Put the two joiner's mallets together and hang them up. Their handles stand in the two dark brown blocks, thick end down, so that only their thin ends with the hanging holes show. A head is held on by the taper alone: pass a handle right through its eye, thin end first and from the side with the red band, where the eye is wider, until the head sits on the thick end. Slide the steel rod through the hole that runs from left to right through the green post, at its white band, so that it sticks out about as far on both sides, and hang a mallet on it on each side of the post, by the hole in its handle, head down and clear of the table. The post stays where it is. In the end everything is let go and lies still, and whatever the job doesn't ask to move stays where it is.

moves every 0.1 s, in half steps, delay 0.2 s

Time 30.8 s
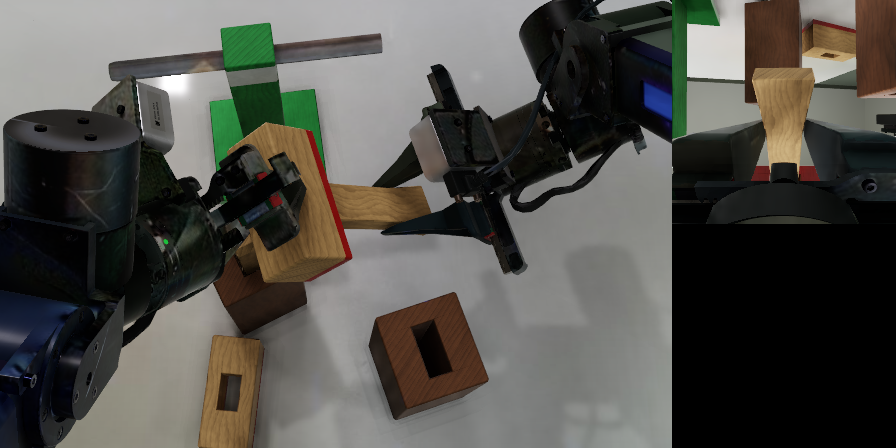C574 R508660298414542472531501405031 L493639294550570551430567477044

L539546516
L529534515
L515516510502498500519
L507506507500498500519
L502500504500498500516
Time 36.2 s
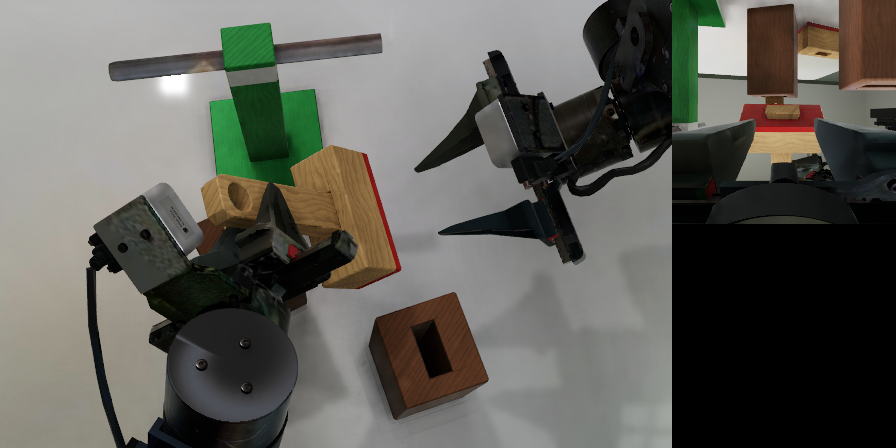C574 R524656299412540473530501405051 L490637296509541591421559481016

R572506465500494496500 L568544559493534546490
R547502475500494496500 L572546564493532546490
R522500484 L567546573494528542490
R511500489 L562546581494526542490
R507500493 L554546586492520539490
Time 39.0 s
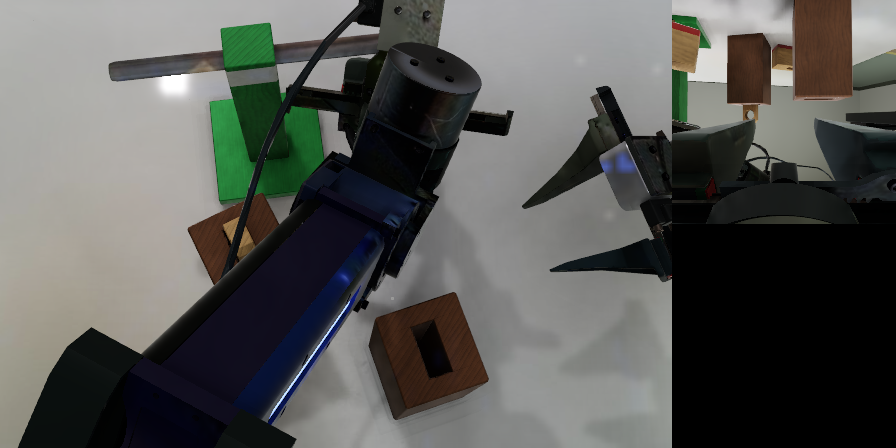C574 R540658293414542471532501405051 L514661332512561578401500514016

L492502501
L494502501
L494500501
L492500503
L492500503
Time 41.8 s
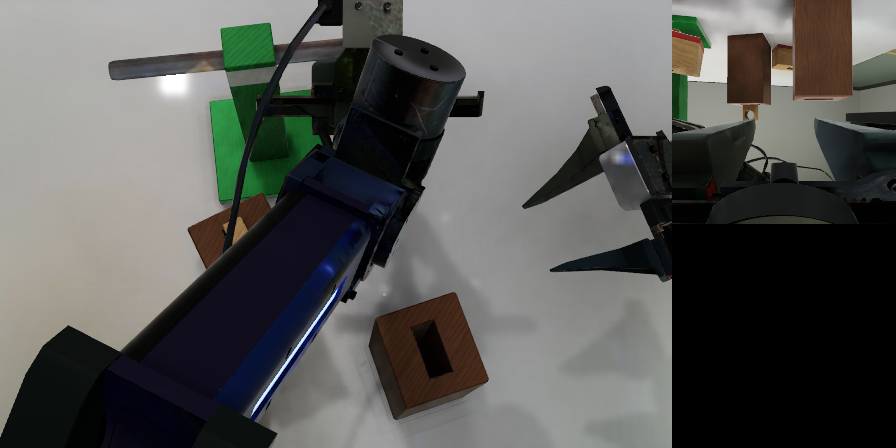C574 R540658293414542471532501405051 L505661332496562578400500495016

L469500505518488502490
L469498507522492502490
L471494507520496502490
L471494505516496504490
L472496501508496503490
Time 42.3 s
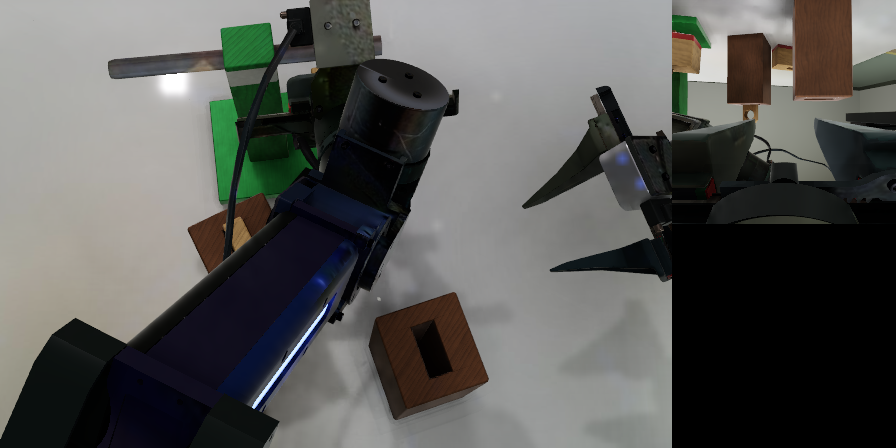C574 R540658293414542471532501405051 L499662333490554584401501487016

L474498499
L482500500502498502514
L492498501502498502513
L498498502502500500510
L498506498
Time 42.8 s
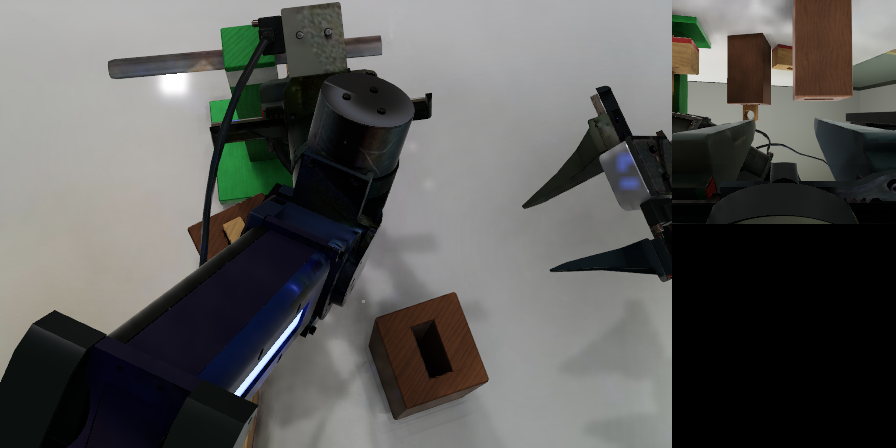C574 R540658293414542471532501405051 L494661333489550586401501486027

L498510496
L496512496
L500504484
L501498472
L506480456498498500518
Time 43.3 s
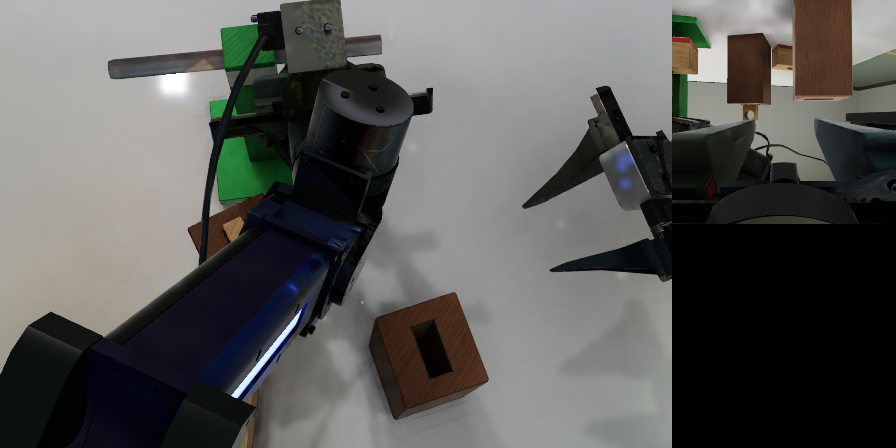C574 R540658293414542471532501405051 L494661333489550586401501486028

L509466447500498500518
L503458432496494496511
L494458419491488493500
L480456403479480490500
L469456388471474487500
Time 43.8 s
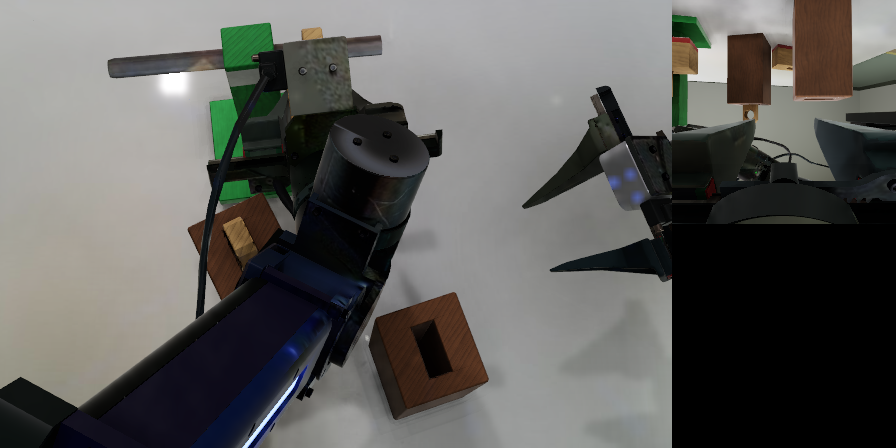C574 R540658293414542471532501405051 L495653319488553584401502485046

L461478388463470488500
L457500391459468490500
L455530405459470492500
L458542419460472494500
L469544449472480495500
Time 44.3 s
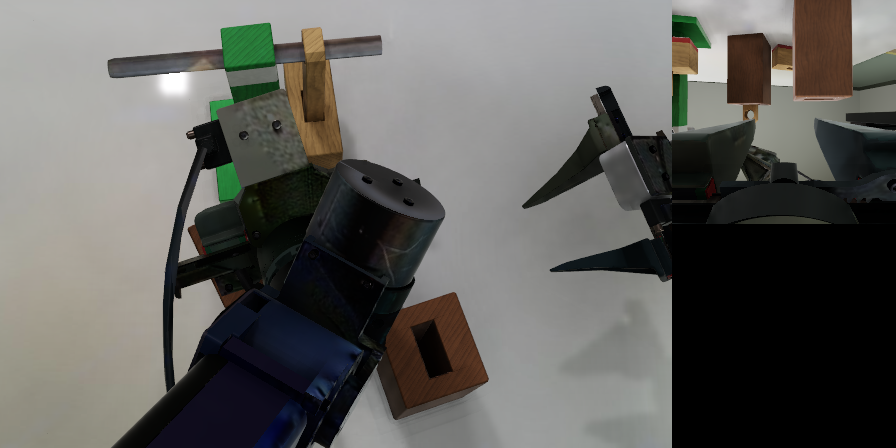C574 R540658293414542471532501405051 L487647296478573565407504463046

L477534472482486498500
L489520489492492497500
L495510491494496499500
L498502496
L498502498
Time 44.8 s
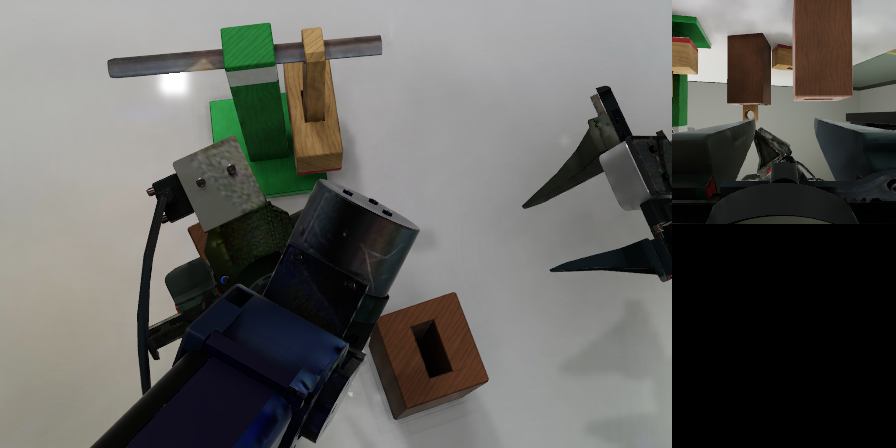C574 R540658293414542471532501405051 L483653289474581552411501455046

hold
hold
hold
hold
hold
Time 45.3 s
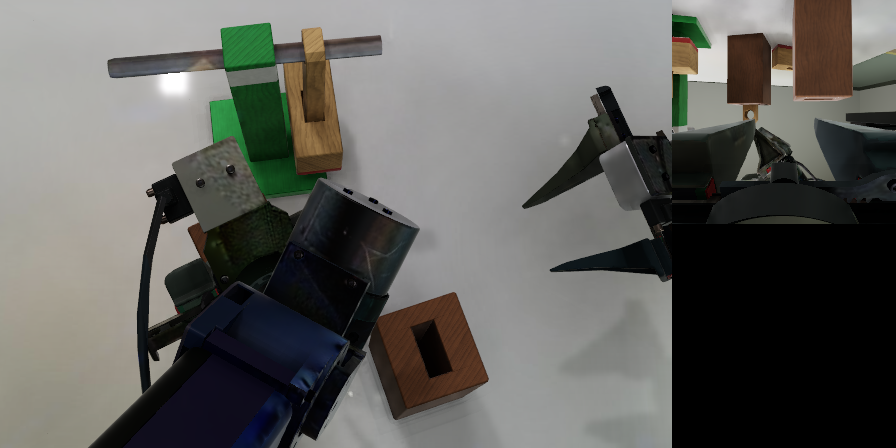C574 R540658293414542471532501405051 L483653289474582551411500454046

hold
R491502505500500502510 L497510506
R485504511500502504510 L493520511
R463512524497502508506 L488536523
R446522537493502511500 L487544531
R425528549492500517500 L489538529
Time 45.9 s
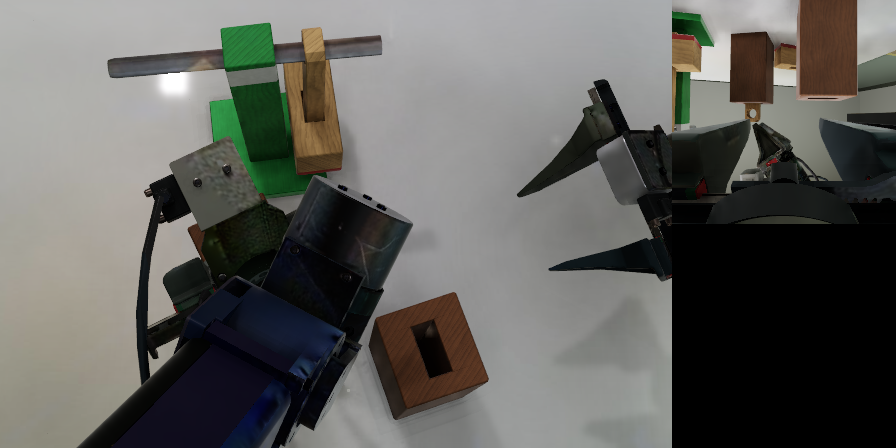C574 R537658295413541472532502405061 L481657291473582550412500453046

R414530554490502521500 L494528523
R415526542490502519500 L499512514502502500460
R423522528490504517500 L501504506502502500460
R446514515493504511500 L502498504502502500468
R463512506495502508500 L502498504502502500485
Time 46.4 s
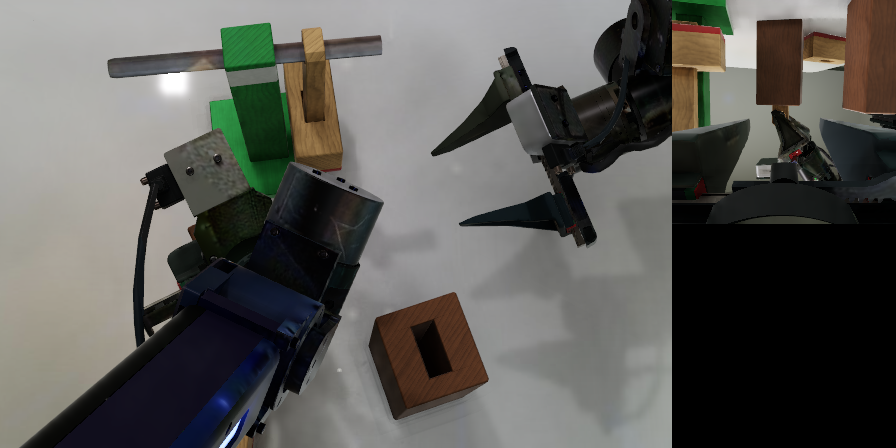C574 R518664306409527470532503405061 L480663294473582551412500453016

R482510502 L502498502502502500485
R490508501 L502498502502502500485
R496508500 L500486502
R496506500 L500474502
R496506500 L500446500
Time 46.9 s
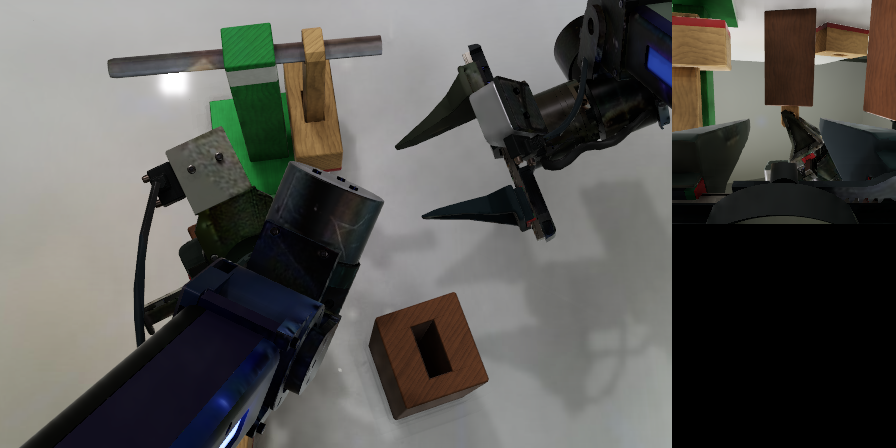C574 R515665307408526470531502405061 L480662295474582551411500454016

R496506500 L500424500
R498506500 L500400500
L500390500
L500386498
L498390496
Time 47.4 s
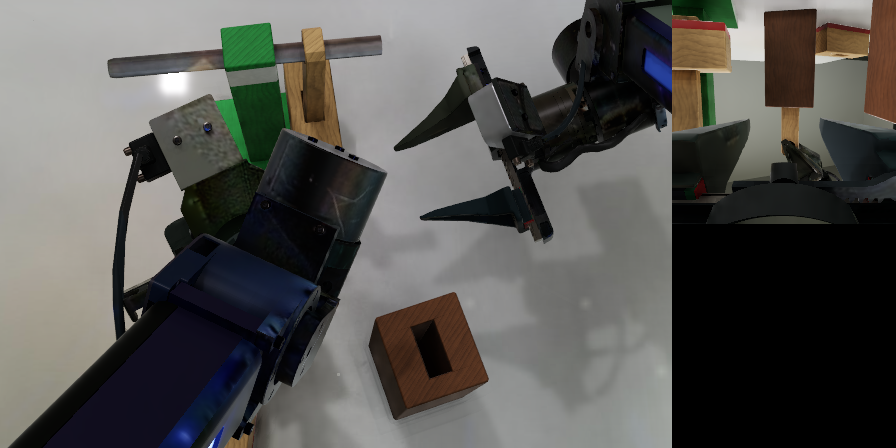C574 R515666307408525470531502405061 L480645295474582552411501454016

L500412496500500498490
L504434498
L517460508505502486490
L531474513513506475490
L542502522518510464490
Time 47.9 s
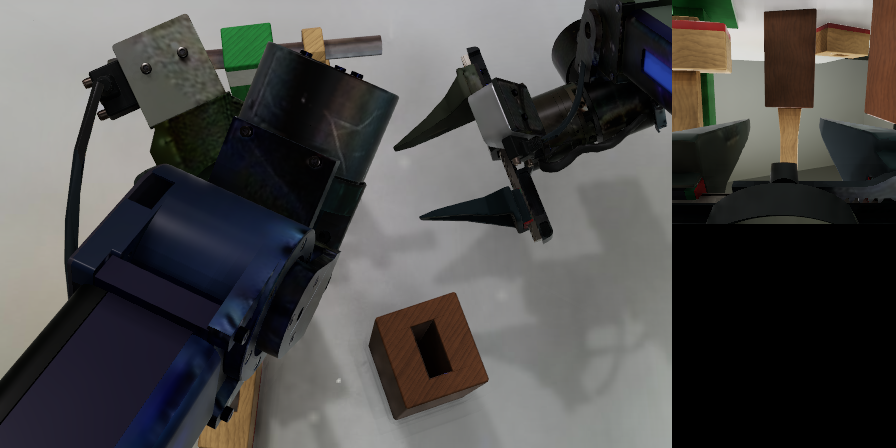C574 R515666307408525470531502405061 L481627296476582553411503455016

L545524529520512462490
L549558531518512458490
L553578533519514456490
L546584527516514459490
L538574520516512463490
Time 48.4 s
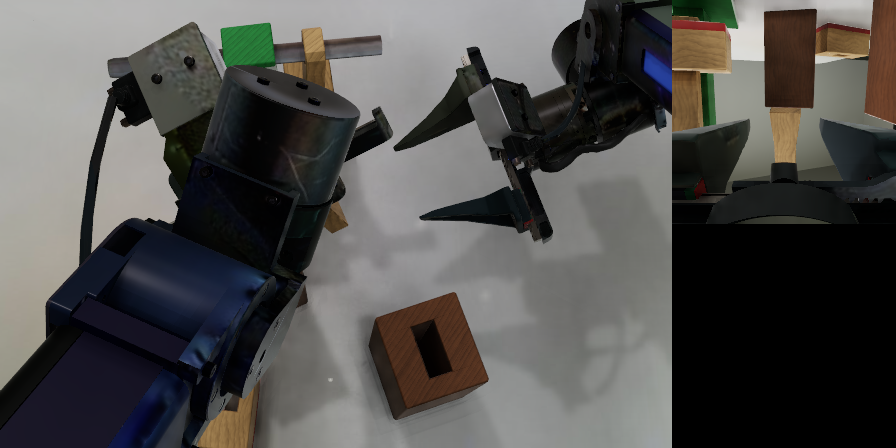C574 R515666307408525470531502405061 L491637301505577563413535465016

L528544517515508473490
L521524514512506481490
L513504509507504491490
L506498505503502494490
L504498500
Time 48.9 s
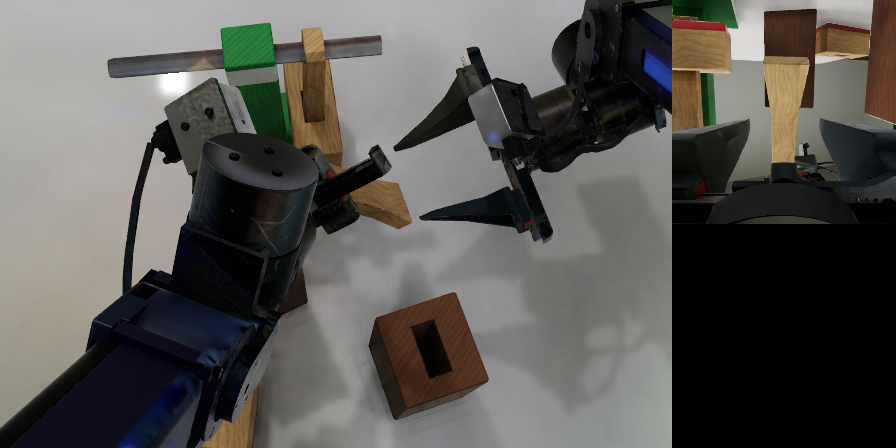C574 R515666307408525470531502405061 L496649304522570568419552473016

hold
hold
hold
hold
hold
hold
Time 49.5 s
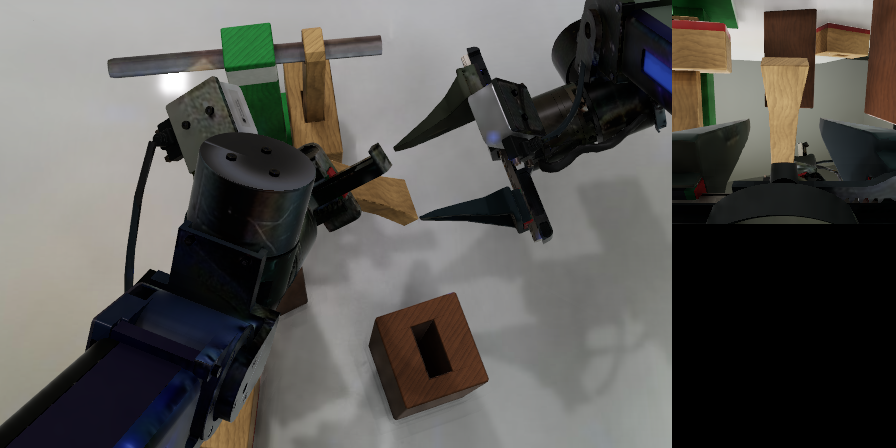C574 R515666307408525470531502405061 L496648304523569568420553473016

hold
R490502497498500498500
R481504494
R467508493
R460504494
R466502497
R476500500
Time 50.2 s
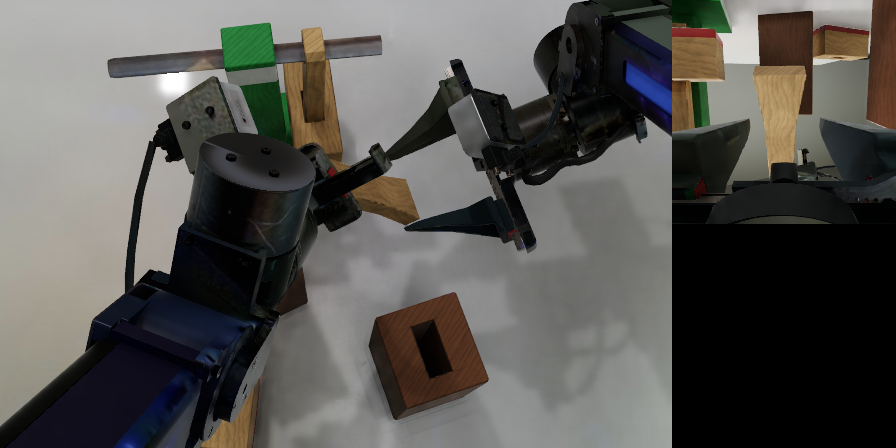C574 R510668304408525469532499405061 L496648304524569568420553473016

R487494505502502500460
R495492506502502502460
R498492504502502502460
R500492504502502502469
R500492504502500502469
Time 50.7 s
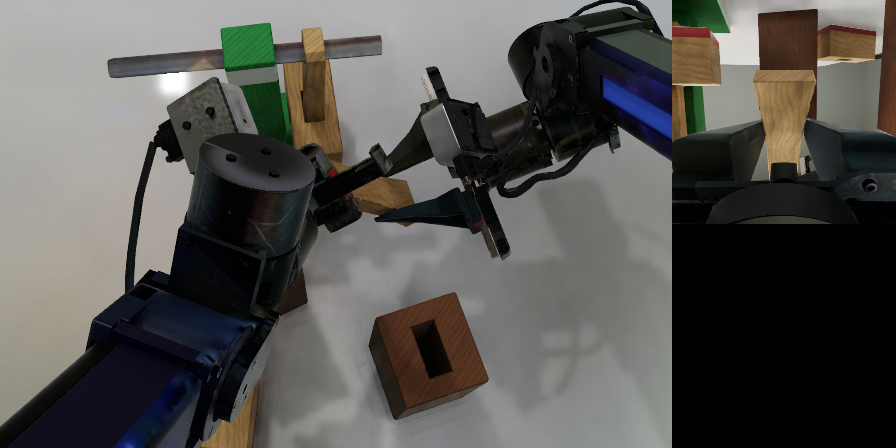C574 R507669303408526470531500405032 L496649304524570568420553474016

R500490504502500500469
R500492504 L498498500502500500537
R498494502 L498500500500500502537
R498494502 L498502500500500502529
L498502498500500502509
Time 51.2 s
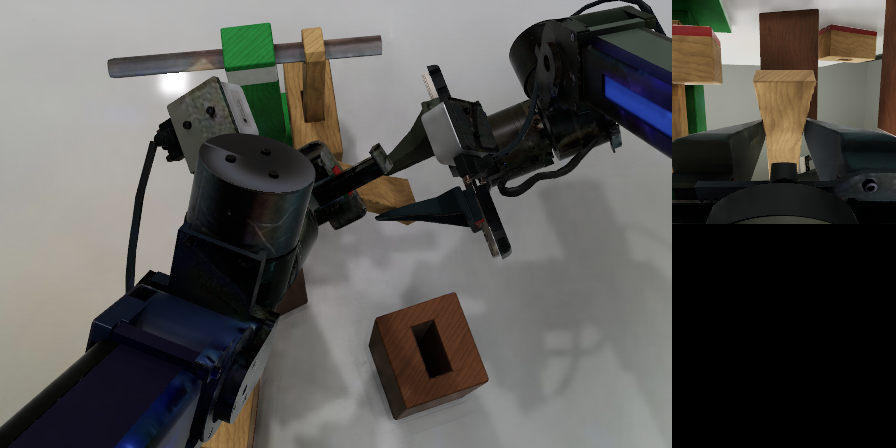C574 R507669304408526470531500405032 L497648304524569568420554474043

hold
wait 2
L497490490
L492482481
L487470467500500502518
L484466456498500502518
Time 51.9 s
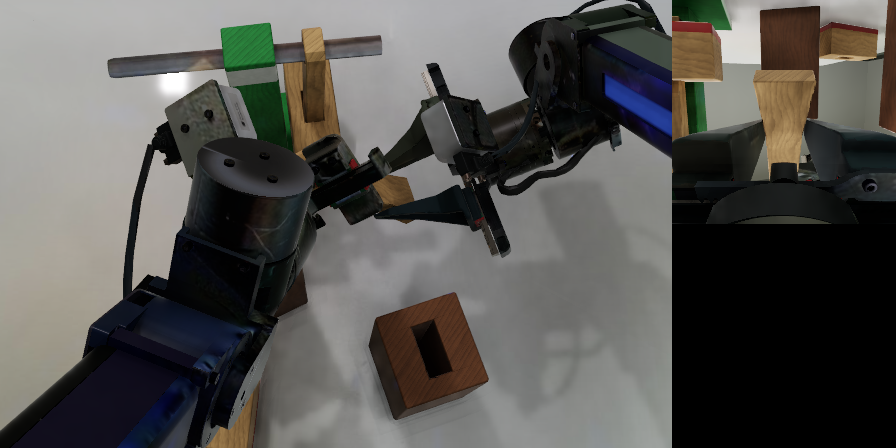C574 R507668304408526470531500405032 L496646302524569569420554474051

L478486439497506512510
L473506429498512520500
L466542420497520532500
L462560418498526538500
L461580426500528540500
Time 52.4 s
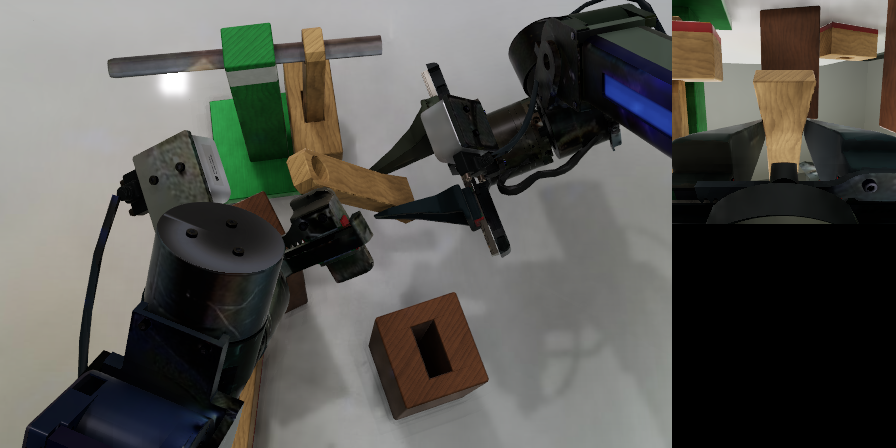C574 R507668304408526470531500405032 L490645288520572566413544479069

L462588438504528541500
L463596448506528539500
L465602452506528539500
L471590465509524533500
L476580476509520527500
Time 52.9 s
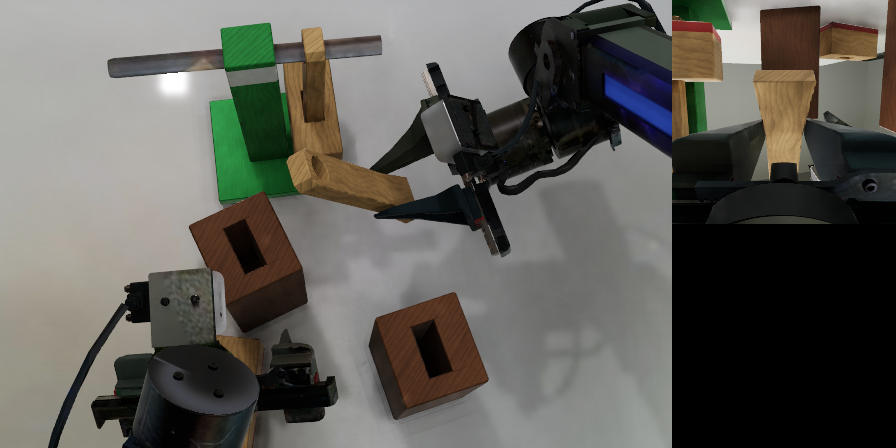C574 R507668304408526470531500405032 L479671270509578562401510501069

L485552490509512515500
L492534495505506507500
L498514502
L498506500
hold
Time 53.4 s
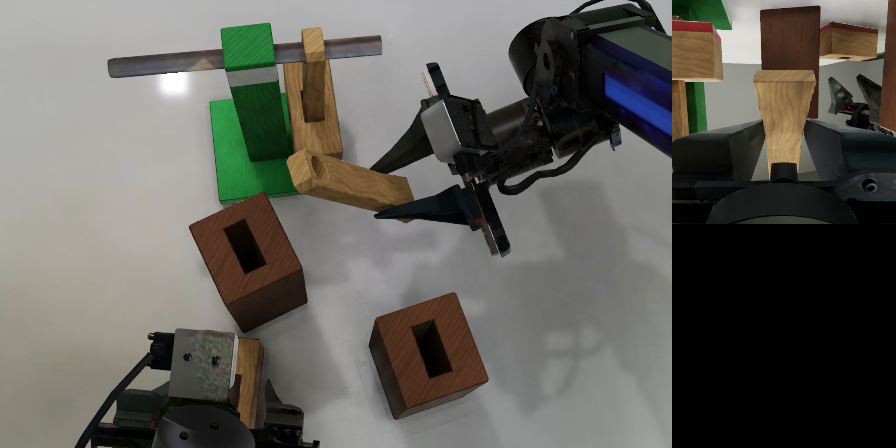C574 R507668304408526470531500405032 L477681267506577564400500509069

hold
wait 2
L498512498
L498522498
L500540498
L504550502
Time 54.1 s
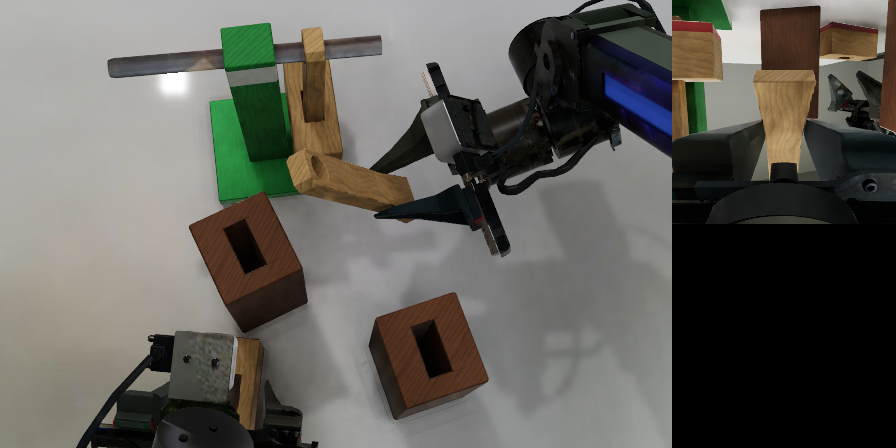C574 R507668304408526470531500405032 L476684266505577563400500508069

L504542504
L505528507
L505512509504502498460
L504504504502502500460
L504498504502500500460
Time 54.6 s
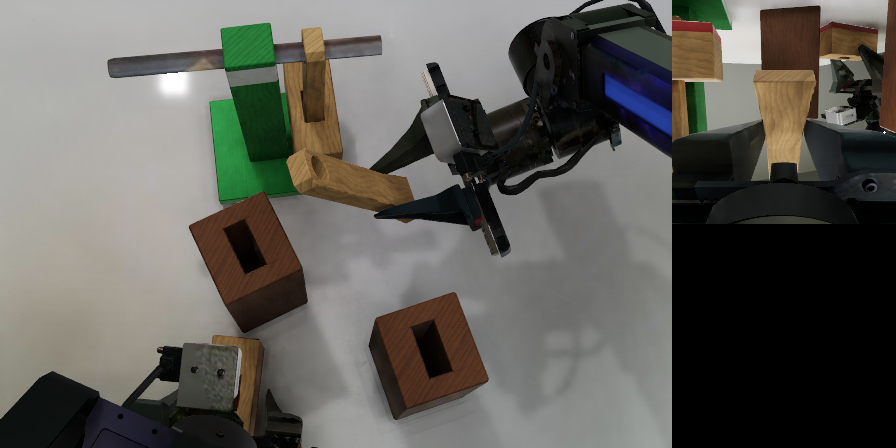C574 R507668304408526470531500405032 L476693266505577563400500509056

L502500502500500500460
L502500502500500500460
L502500502500500500460
L502486502
L502472502
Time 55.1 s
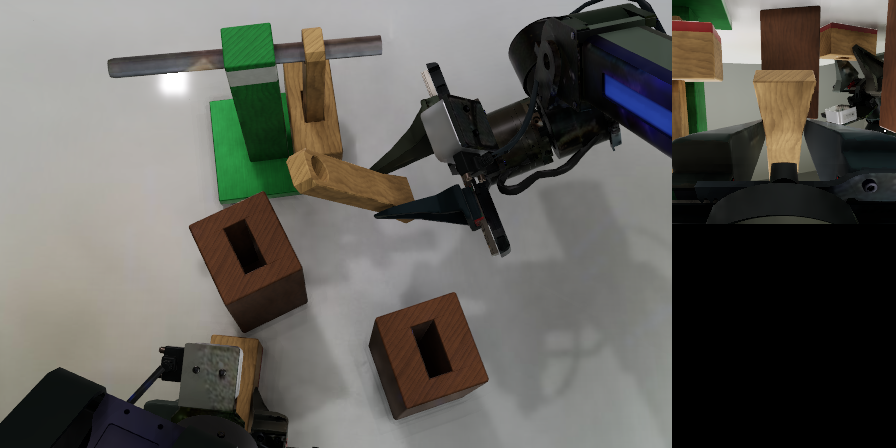C574 R507668304408526470531500405032 L476693266505577564400500509044

L503438490500498498490
L502414476498494496490
L503386474499488494490
L501372474497484492490
L499370492495480491490
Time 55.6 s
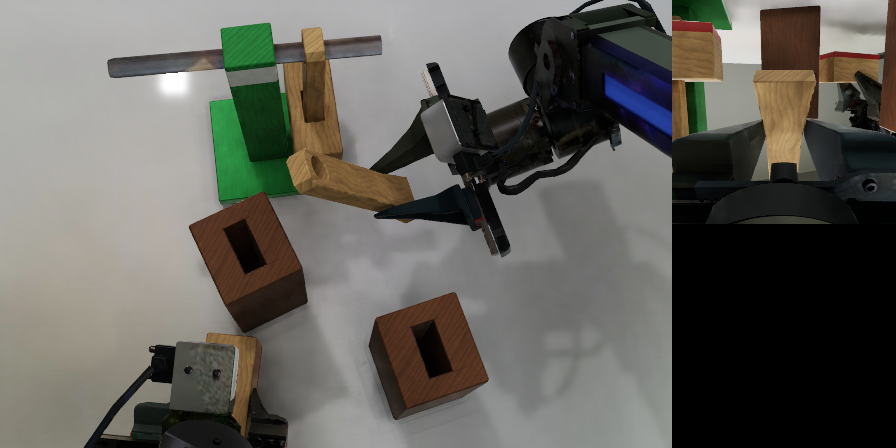C574 R507668304408526470531500405032 L477676264506576564400502507044

L496378504493478491490
L501386534493476491490
L504386557495476489490
L510396579499474488490
L513402592501474488490
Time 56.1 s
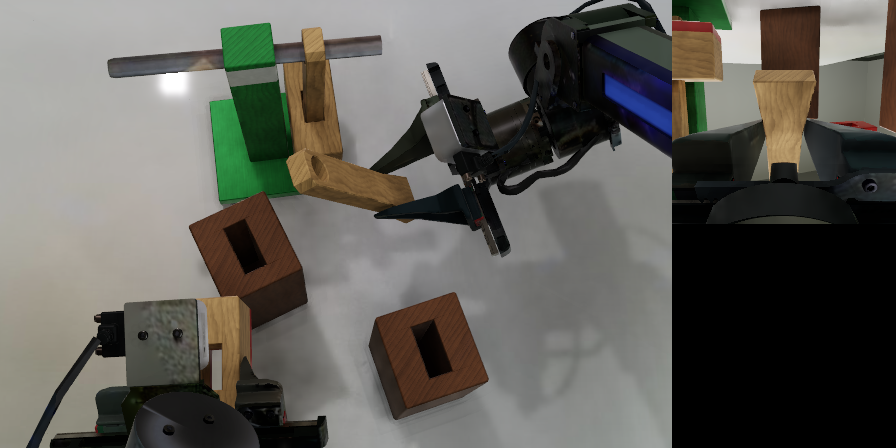C574 R507668304408526470531500405032 L479646270502577564401511491044

L522418605501476488490
L525428609503476490490
L529456593503480492490
L529474575503484494490
L525498547500490496490
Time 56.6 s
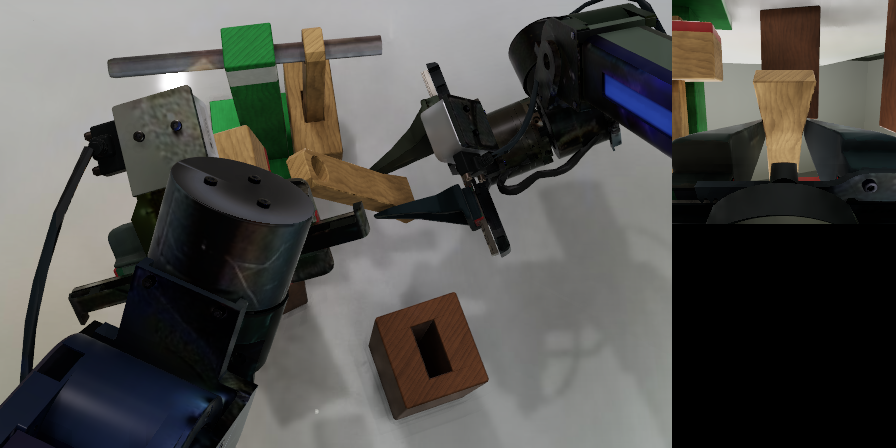C574 R507668304408526470531500405032 L486628296497576565406519473044

L523510528502492498490
L517512516
L515508512
L509496513506498499490
L505490513506498499490
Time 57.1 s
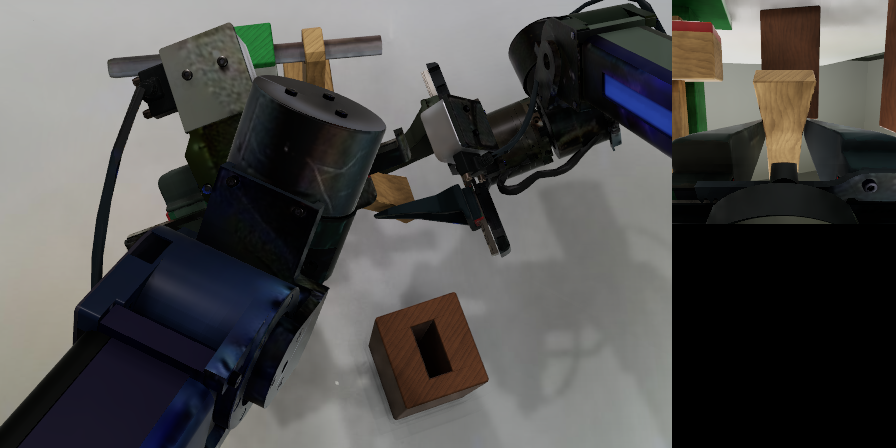C574 R507668304408526470531500405032 L490633300495577563407519470044

L501488510
L501488508
L501488508
L501488508
L501490508
L502494504
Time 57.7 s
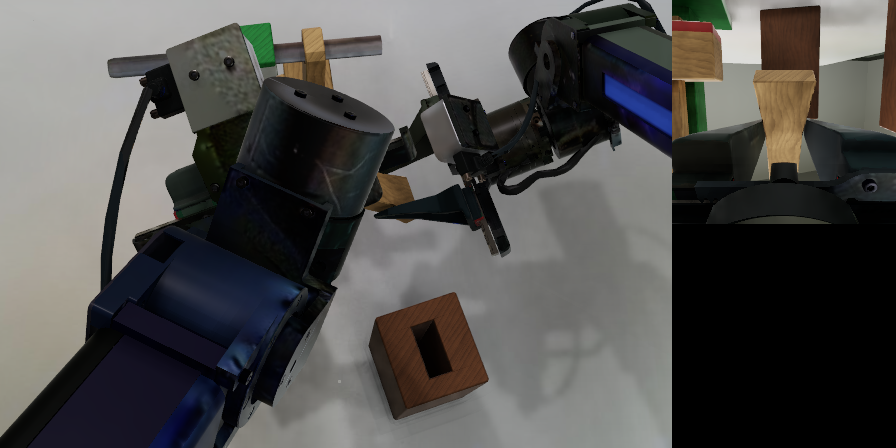C574 R507668304408526470531500405032 L490632301495576564407520470044

L500496502
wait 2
L502502500502500498490
L506506501
L508510501
L508518499
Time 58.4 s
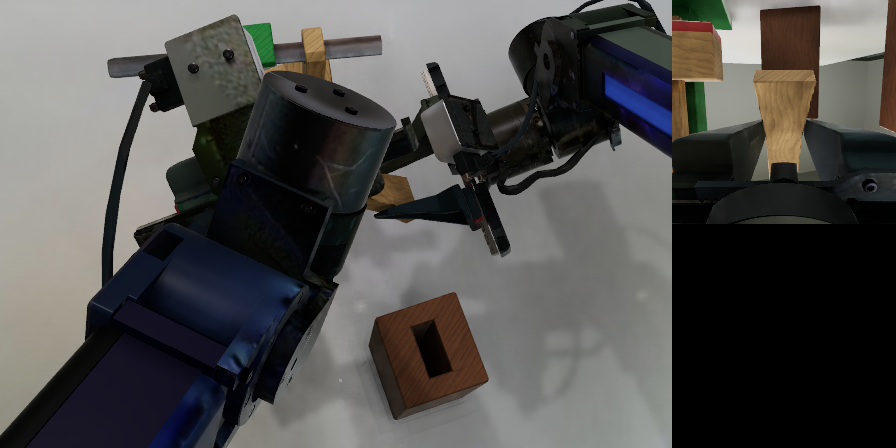C574 R507668304408526470531500405032 L491631302496575566407522470044

L500518496
L494514495
L492512495
L490512495
L492512495501500494490
